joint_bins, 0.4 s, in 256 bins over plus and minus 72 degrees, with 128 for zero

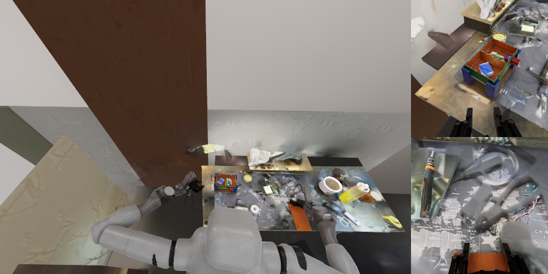R joints -41 64 24 -91 53 32 15, 375 -545 15, 59 3 -81, 6 -100 1, 49. L joints -75 78 104 -120 -66 8 -10, 409 126 159, 47 -72 -50, -84 -55 0, 32. Camera -63 66 1197, 65 3 -76, 4 -100 -1

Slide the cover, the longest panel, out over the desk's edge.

118 123 137 124 125 127 131 181 128 128 128 128 128 128 128 117
